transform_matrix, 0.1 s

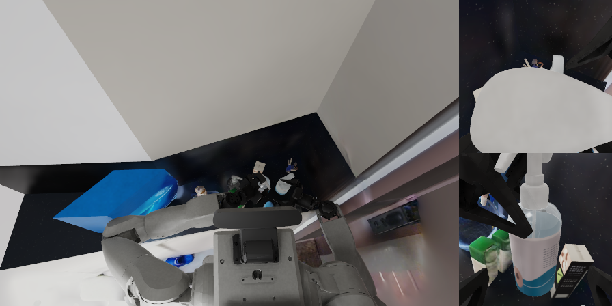R 374 -167 244, 49 84 -21, 87 -46 18, 88. L 402 -97 263, 54 -69 -48, -78 -62 1, 65. Camera 46 57 1301, 44 -1 -90, -3 -100 0
right matrix: -0.050 0.869 0.493 0.374 0.271 -0.463 0.844 -0.167 0.961 0.176 -0.213 0.244; gripper: 0.088
left matrix: 0.305 -0.785 0.540 0.402 -0.375 -0.620 -0.690 -0.097 0.876 0.008 -0.483 0.263; gripper: 0.065

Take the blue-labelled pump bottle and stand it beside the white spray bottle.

right matrix: -0.051 0.869 0.493 0.374 0.271 -0.463 0.844 -0.167 0.961 0.177 -0.212 0.244; gripper: 0.089
left matrix: 0.296 -0.782 0.548 0.401 -0.364 -0.623 -0.692 -0.098 0.883 0.005 -0.469 0.265; gripper: 0.024
